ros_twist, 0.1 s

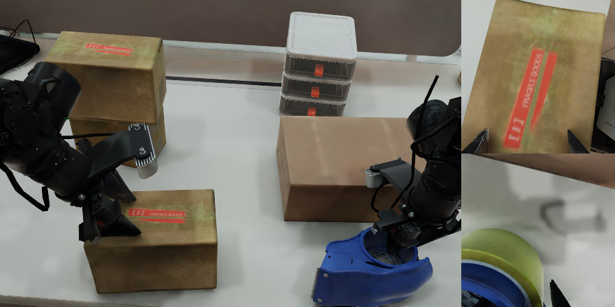R 310 -247 50, 0 8 -100, 40 -91 -7, 38. L 281 148 124, 16 -55 -82, -95 -31 2, 57. Camera -117 10 623, 73 1 -69, 5 -100 3

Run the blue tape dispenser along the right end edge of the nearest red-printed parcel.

right_twist: {linear: {x: -0.008, y: 0.014, z: 0.121}, angular: {x: 0.05, y: -0.09, z: 0.04}}
right_gripper: {position: 0.037}
left_twist: {linear: {x: 0.006, y: 0.001, z: 0.000}, angular: {x: -0.04, y: 0.03, z: 0.00}}
left_gripper: {position: 0.058}
